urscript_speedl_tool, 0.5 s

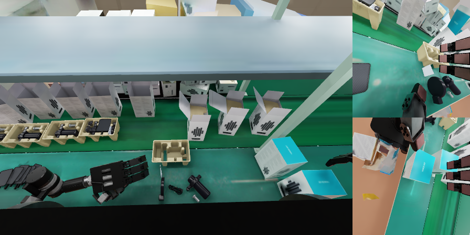R 685 615 139, -86 46 24, 45 44 78, 100, tips -34 87 164, 25 194 214, 20 220 190, 21 239 159. L -221 794 231, 67 64 -37, -56 11 -82, 88, tips -26 -96 160, 3 -188 193, -3 -211 167, -2 -230 138. Base. Camera 938, 1 79 61, 100 -1 0

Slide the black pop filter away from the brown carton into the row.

speedl(in_tool([0.000, 0.000, 0.000, 0.00, 0.00, 0.00]), a=5) # right
rq_move(38) # right
set_thumb([0.000, 0.000, 0.000]) # right
set_index([0.000, 0.000, 0.000]) # right
set_middle([0.000, 0.000, 0.000]) # right
set_ring([0.000, 0.000, 0.000]) # right
speedl(in_tool([-0.038, 0.027, -0.035, -0.09, -0.01, 0.04]), a=5) # left
rq_move(71) # left
set_thumb([0.000, 0.000, 0.000]) # left
set_index([0.000, 0.000, 0.000]) # left
set_middle([0.000, 0.000, 0.000]) # left
set_ring([0.000, 0.000, 0.000]) # left
set_base([0.000, 0.000, 0.000])
